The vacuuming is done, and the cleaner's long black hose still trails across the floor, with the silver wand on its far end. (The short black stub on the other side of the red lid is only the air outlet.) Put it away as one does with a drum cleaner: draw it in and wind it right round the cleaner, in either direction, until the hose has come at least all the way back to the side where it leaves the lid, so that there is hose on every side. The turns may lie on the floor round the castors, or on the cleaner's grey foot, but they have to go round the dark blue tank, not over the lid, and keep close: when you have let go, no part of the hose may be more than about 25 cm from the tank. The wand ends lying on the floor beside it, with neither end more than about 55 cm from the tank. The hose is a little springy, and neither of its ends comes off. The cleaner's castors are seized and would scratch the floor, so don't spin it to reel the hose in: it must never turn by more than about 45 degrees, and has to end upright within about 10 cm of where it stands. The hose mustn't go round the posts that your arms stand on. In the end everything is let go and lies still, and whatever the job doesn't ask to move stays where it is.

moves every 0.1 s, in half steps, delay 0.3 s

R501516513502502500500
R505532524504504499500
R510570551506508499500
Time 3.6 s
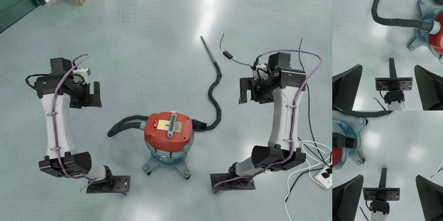C557 R589658363498588547600501502087 L414658357501588547600498502087

R517590573515510497500
R521606594523514497500
R526608608530516494500
R528606618535518491500
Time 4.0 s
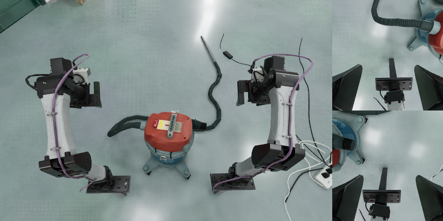C557 R590671367497591542600503500087 L414658357501588547600498502087

R531610625535518491500
R530622627530516492500
R527630624528514492500
R524630620526514491500
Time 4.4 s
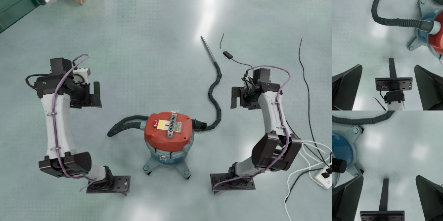C557 R593693379501588548600502494087 L414658357501588547600498502087

R523628615528512492500
R521628613526512491500
R520632607524510493500
R519636602522508492500
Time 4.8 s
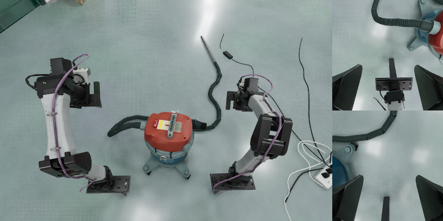C557 R596719392505586551599502488087 L414658357501588547600498502087

R519638596522508492500
R517640592520506494500
R517634595520504494500
R517628602522504492500
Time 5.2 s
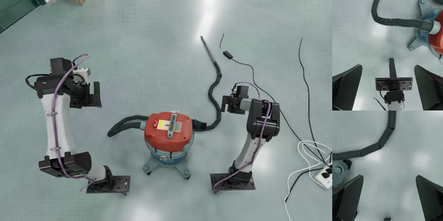C557 R598746402507584553599501485087 L414658357501588547600498502087

R516626597522502492500
R515628585518502494500
R513630572513502495500
R510602557511502494500
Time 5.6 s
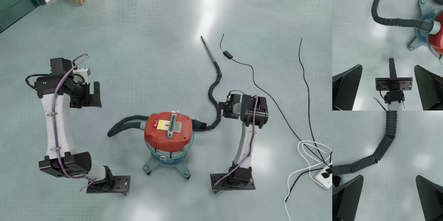C557 R600772412508583555599501484087 L414658357501588547600498502087

R507574542511502494500
R506534532509502496500
R506508530509502496500
R505498526509502496500
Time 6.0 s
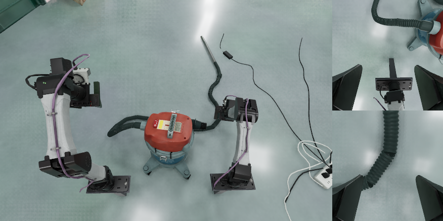C557 R601792418508582557599501484087 L414658357501588547600498502087

R504498519507502495500
R503502513505502497500
R502504511
R502504509
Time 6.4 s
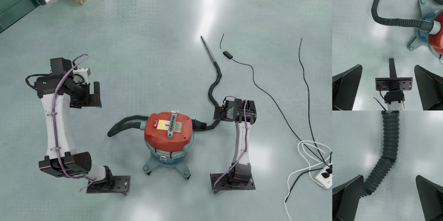C557 R602793420508580559599501484087 L414658357501588547600498502087

R499506504
R498506500
R498504500
hold
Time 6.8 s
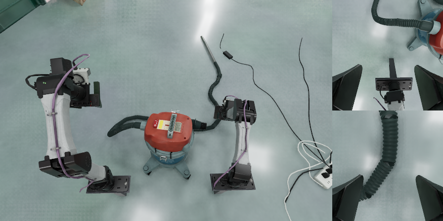C557 R602793421510579560599500484087 L414658357501588547600498502087

hold
hold
hold
hold
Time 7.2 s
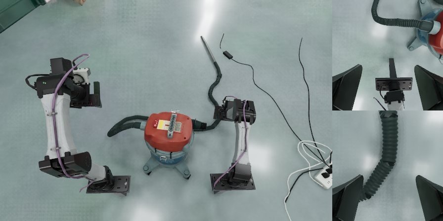C557 R602794421510579560599500483087 L414658357501588547600498502087

R503510513500500500495
R507520526500502500495
R512546550498502500487
R515572556494502501490
R514590550489500502486
R508598528485500503491
R505586505481500502492
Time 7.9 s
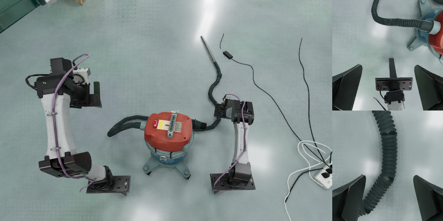C557 R604797433512575565599500483073 L414658357501588547600498502087

R503570495481500502500
R501542484481500502500
R500524480485500503500
R499514477485500503500
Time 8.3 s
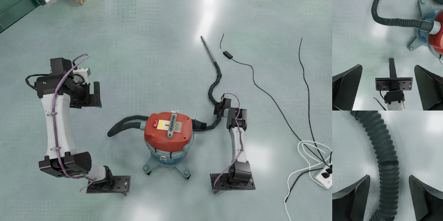C557 R606810441512575565599500483063 L414658357501588547600498502087

R500510482489500502500
R501508484491500502500
R501508484491500502500
R501508486492500500500
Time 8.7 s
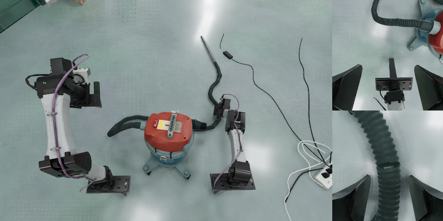C557 R606812441511577563598500483063 L414658357501588547600498502087

R501506488
R500506490
R502506490
R502504490
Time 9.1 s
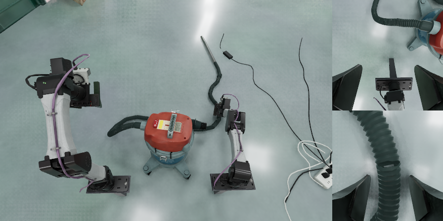C557 R606812440511578561598500483063 L414658357501588547600498502087

R502506490
R500506492
R502504492
R502504492
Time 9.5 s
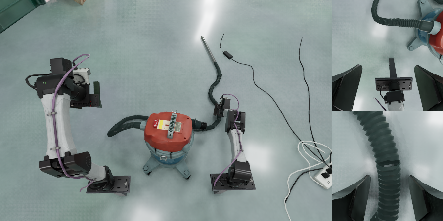C557 R606812440511578561598500483062 L414658357501588547600498502087

R501502494
R501502494
R501502494
R501502494
R501502496
R501504496
R499502496
R499502496
R501502496
R501504496
R501502496500500502460
R499502496500500502460
R496502497500500502460
R494502499500500502464
R496502499500500502464
R498502500500500502464
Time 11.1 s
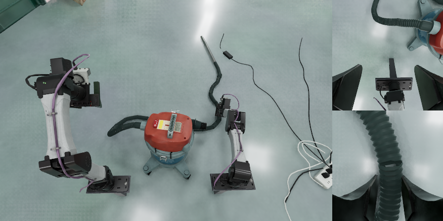C557 R606812440512579561598499482036 L414658357501588547600498502087

R498484489500498498490
R496466481499498494490
R496426462499498487490
R495386464502500482490
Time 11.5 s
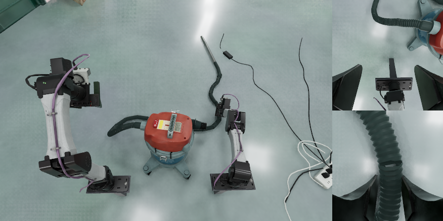C557 R606812439512579561598499482036 L414658357501588547600498502087

R494342472505504475490
R496304501512508470490
R496278528517516467490
R503268533518526465490
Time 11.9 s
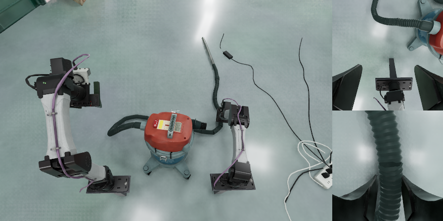C557 R605809416517589543598491480036 L414658357501588547600498502087

R507276514507536467490
R508294483496544469490
R508314451488550471490
R510328424481552474490
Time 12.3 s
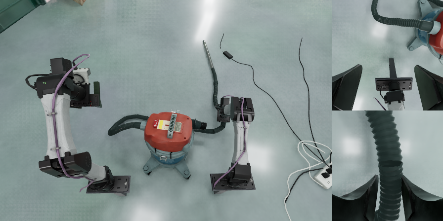C557 R603782410533587536594475475036 L414658357501588547600498502087

R514334405479552475490
R520336396481550475490
R531336392483550474490
R540338388485548472490
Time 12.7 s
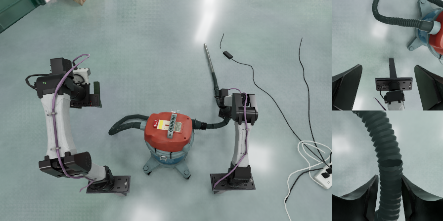C557 R603761398548586515583461460036 L414658357501588547600498502087

R553344386487546473490
R564350383489544473490
R577356377489544473490
R581362376489544473490
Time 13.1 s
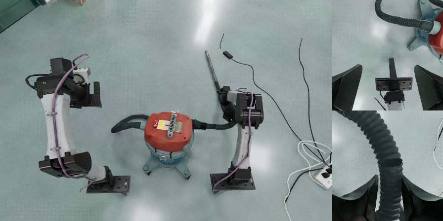C557 R605743380556582491569448450036 L414658357501588547600498502087

R580372372487542475490
R577382369487540475490
R573398358487538477490
R572410354486538479490
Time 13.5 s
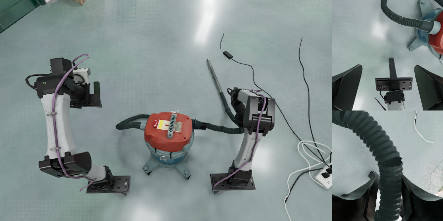C557 R616728360557576470552438442036 L414658357501588547600498502087

R565428348486536481490
R560442349485534483490
R555454348485530485490
R554458350485526485490
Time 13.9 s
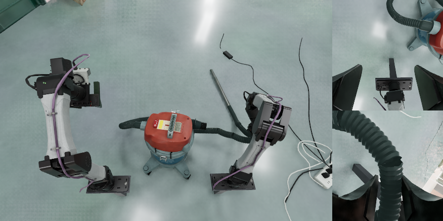C557 R625719336550570449536430438036 L414658357501588547600498502087

R558460351485522483490
R563464356487518483490
R567466357486516481490
R569468355484514480490
